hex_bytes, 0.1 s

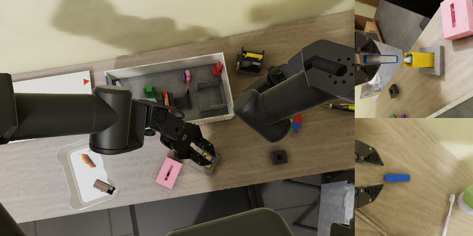R 363 939 293, 58 71 40, 56 1 -83, 32. L 81 822 34, 59 72 -36, 51 1 86, 16. Camera 990, 0 99 17, 100 0 0

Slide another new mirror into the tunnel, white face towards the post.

800800800800800800B387FE81181D7F57E680EFFF
